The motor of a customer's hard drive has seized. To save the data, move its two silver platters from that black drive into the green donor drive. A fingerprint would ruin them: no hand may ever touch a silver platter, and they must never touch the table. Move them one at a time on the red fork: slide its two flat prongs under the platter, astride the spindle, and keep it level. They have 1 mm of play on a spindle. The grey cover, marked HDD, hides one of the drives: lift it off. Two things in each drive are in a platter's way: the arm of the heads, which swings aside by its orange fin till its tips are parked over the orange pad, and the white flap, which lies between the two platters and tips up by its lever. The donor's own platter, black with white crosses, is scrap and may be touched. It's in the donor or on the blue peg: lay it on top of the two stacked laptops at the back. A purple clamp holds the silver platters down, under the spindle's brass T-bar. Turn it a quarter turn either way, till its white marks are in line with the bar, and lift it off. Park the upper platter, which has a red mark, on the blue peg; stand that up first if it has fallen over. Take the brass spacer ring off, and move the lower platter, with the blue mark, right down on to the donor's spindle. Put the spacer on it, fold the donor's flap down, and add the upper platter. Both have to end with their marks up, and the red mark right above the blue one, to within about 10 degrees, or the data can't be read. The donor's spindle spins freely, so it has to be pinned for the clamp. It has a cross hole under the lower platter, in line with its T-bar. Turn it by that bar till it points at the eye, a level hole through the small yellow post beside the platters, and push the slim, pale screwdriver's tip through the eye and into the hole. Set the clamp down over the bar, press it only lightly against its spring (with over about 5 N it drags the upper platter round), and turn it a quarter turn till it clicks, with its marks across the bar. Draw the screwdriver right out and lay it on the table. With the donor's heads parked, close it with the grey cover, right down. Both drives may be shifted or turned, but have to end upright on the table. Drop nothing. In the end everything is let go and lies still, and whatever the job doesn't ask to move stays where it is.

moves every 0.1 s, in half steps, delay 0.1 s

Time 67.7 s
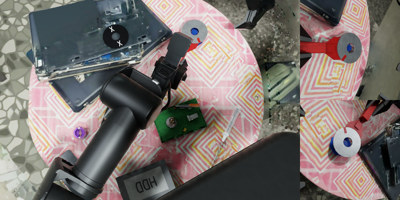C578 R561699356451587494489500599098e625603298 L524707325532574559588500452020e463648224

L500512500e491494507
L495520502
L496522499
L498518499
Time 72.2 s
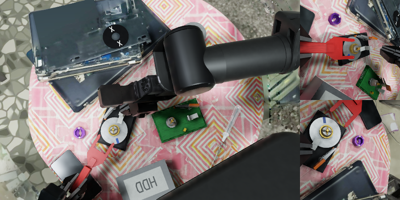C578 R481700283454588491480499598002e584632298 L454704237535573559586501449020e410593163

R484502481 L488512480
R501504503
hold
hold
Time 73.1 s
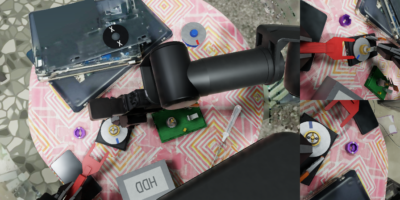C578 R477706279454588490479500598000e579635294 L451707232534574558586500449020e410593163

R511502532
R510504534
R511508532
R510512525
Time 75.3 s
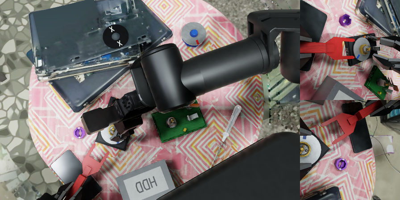C578 R474702271455587478456500590046e574630300 L451707232534574558586500449020e410593163

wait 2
R499530497
R499562497
R508564497
R506546496
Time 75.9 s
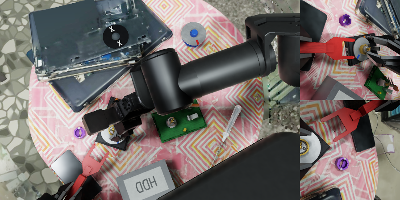C578 R473709272455587479456499590046e573631298 L451707232534574558586500449020e410593163

R501522498
R503508497
R501502496498500499475
R501502498498500499475
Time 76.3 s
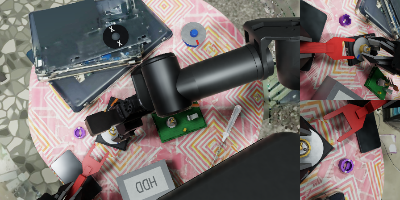C578 R473713272455587478456500590043e573632297 L451707232534574558586500449020e410593163

R501500498500500500483
R500500500500500500489
R500502500500500500489
R500502500500500500489
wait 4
R501492498 L512504502500494500490
R501482498 L526506504500488500490
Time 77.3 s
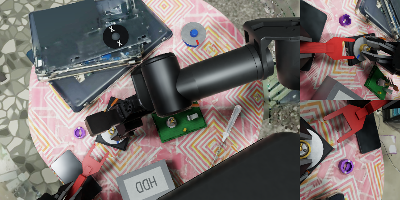C578 R474713271456587478456500590033e573632297 L451707233534574558586501450020e410593163

R498474499 L525504501499492497490
R497472501 L511502500
R499462502 L500502500
R501450503
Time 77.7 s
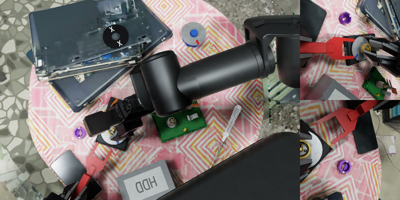C578 R474709271456587478456501590033e574631298 L455707233532574560588500453020e410595163

R545454528
R591462548
R618484561500506500490
R617490554e627464500
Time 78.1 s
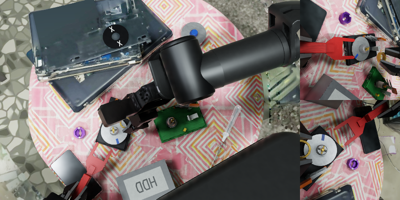C578 R486701277455587478456500590033e586626302 L455707233532574560588500453020e410595163

R622500551501506498490
R621500549500508500490
R620498551500506500490
R624502552501506498490
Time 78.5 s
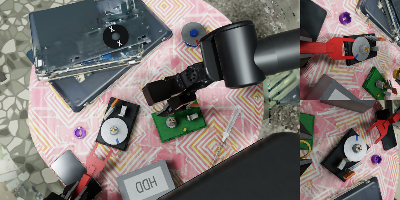C578 R510700288454586480460500592033e611616300 L455708233532574560588500453020e410595163

R622502551501506498490
R624502550499506497490
R576504530
R526504510
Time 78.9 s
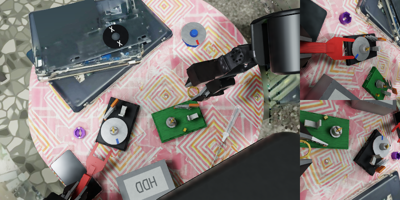C578 R533700298453587482463500593033e628605295 L455708233532574560588500453020e410595163

R498498495
hold
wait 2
L501520503
L500540504
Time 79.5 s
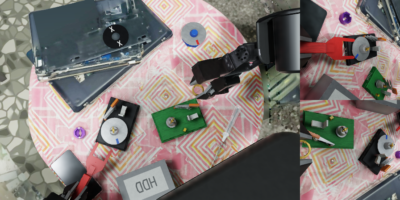C578 R534700298454587482463500593033e629604294 L455708233532574560588500453020e411596162

L500536504
L499526504
L499512502
hold
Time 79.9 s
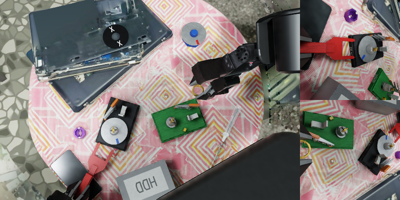C578 R534700298454587482463500593033e629604294 L455715233531574559589499454020e412602162

L511498521
L521498540
L528494554
L530492556
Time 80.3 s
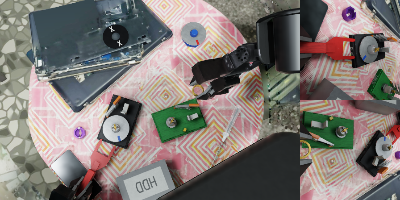C578 R534700298454587482463500593033e629604294 L457716237531575559589500454020e413605163

L525492546
L517494534
L513496528
L513494528
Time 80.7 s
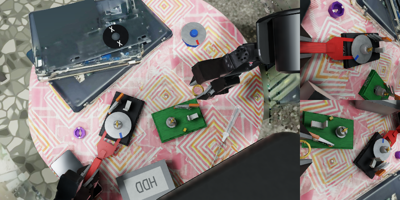C578 R534700298454587482463500593033e629604294 L461716244531574559589500454020e414609164

L508494518
L503494508
L501494503
L501492503
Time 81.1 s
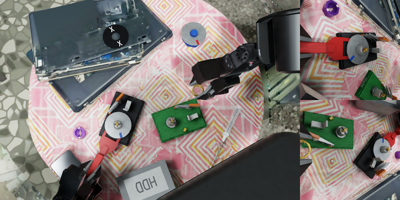C578 R534700298454587482463500593033e629604294 L462715247531574559589500454020e414611165

L499488502
L499484502
L499480504
L499478504
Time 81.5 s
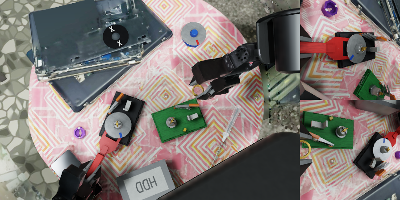C578 R534700298454587482463500593033e629604294 L462714247532574559588499453020e414609165

L499474504
L500468506
L500460506
L501454509
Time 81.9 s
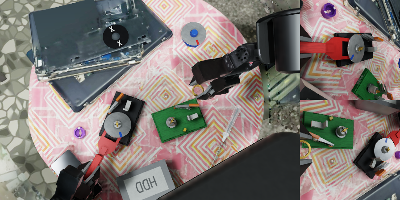C578 R534700298454587482463500593033e629604294 L462709246532575558589499454020e412605165

L501470509
L501486509
L502492507
L502492507
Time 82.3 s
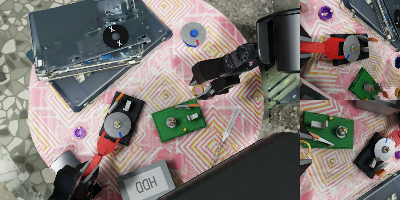C578 R534700298454587482463500593033e629604294 L462705246531575559589499453020e411602165

L502492507
L502492507
L502492507
L500494506
L500496506
L500496504
hold
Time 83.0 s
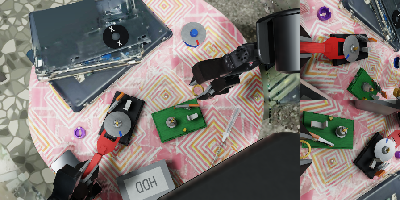C578 R534700298454587482463500593033e629604294 L462705247532574559588499453020e411602165

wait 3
L500504500
L500510500504500500490
L501516498
L501520492503500497490
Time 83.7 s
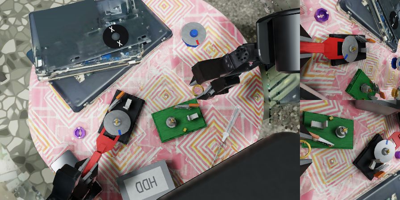C578 R534700298454587482463500593033e629604294 L462705248532573561588501453020e412603165

L501520492
L500520489501500496490
L502522488
L501524487501500498490
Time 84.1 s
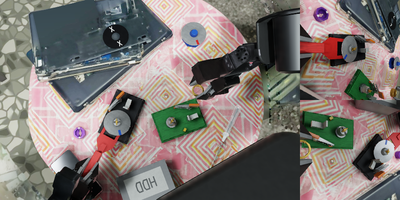C578 R534700298454587482463500593033e629604294 L462707248533570564589501453020e413605164

L502522488503500497490
L501522487
L501522487499500497490
L502520488501500498490
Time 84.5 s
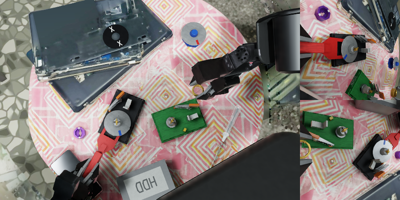C578 R534700298454587482463500593033e629604294 L462710248534567566589501454020e414608164

L501522487501502498490
L501522487
L500516489
L504510489
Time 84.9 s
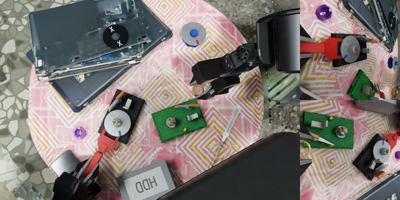C578 R534700298454587482463500593033e629604294 L461712248535565567588501453020e415610164

L502510488
L502510488
L502510488
L504508489
L504508491
L500506494
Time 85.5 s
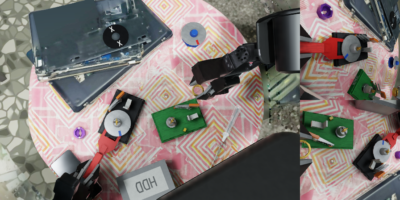C578 R534700298454587482463500593033e629604294 L462713248535566567588500453020e415611164

L500506494
L500506494
L500506494
L500506494
L502504494
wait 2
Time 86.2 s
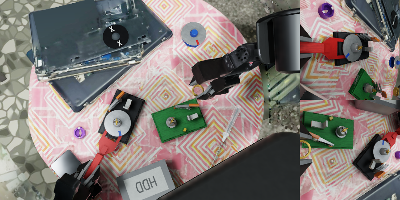C578 R534700298454587482463500593033e629604294 L462713247535566566588500453020e415611164

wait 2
L499500504
L499500508
L499502513
L501500515
L502498518
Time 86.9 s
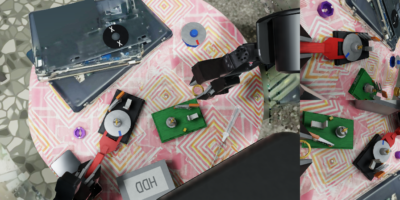C578 R534700298454587482463500593033e629604294 L462714248536566566588500453020e415612164

L504498519
L507496520
L507496522
L507496522
